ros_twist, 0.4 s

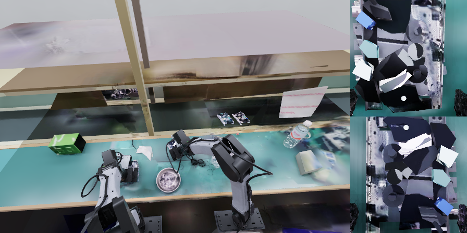R 374 14 23, 43 21 -88, 44 -90 0, 94. L 223 301 68, 33 -2 -94, -6 -100 0, 93. Camera -118 49 854, 69 -3 -72, -6 -100 -3

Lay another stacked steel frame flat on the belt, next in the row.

right_twist: {linear: {x: 0.000, y: 0.000, z: 0.001}, angular: {x: 0.00, y: 0.00, z: 0.00}}
right_gripper: {position: 0.094}
left_twist: {linear: {x: -0.001, y: 0.000, z: 0.001}, angular: {x: 0.00, y: 0.00, z: 0.00}}
left_gripper: {position: 0.094}
